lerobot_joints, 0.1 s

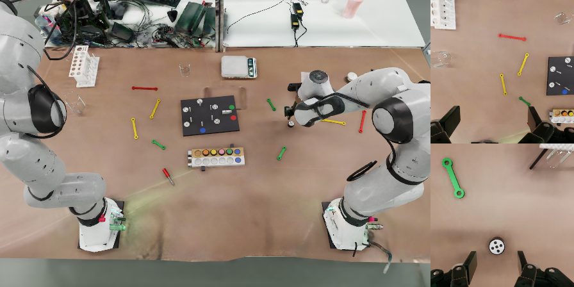R joints 11 8 8 -145 -9 159 25, 458 -356 78, 13 1 -99, 5 -100 0, 57. L joints 4 5 -8 -83 -2 85 -8, 562 490 477, -6 -7 -100, 9 -99 7, 87. Camera -300 28 1286, 45 0 -89, 0 -100 0
{"right_j1.pos": 10.8, "right_j2.pos": 8.4, "right_j3.pos": 8.4, "right_j4.pos": -145.0, "right_j5.pos": -8.5, "right_j6.pos": 159.1, "right_j7.pos": 25.1, "right_grip.pos": 65, "left_j1.pos": 3.7, "left_j2.pos": 4.5, "left_j3.pos": -7.6, "left_j4.pos": -83.4, "left_j5.pos": -2.3, "left_j6.pos": 84.6, "left_j7.pos": -8.4, "left_grip.pos": 99}

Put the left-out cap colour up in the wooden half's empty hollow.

{"right_j1.pos": 11.7, "right_j2.pos": 10.3, "right_j3.pos": 7.7, "right_j4.pos": -145.3, "right_j5.pos": -10.9, "right_j6.pos": 161.9, "right_j7.pos": 28.3, "right_grip.pos": 65, "left_j1.pos": 3.7, "left_j2.pos": 4.5, "left_j3.pos": -7.6, "left_j4.pos": -83.4, "left_j5.pos": -2.3, "left_j6.pos": 84.6, "left_j7.pos": -8.4, "left_grip.pos": 100}
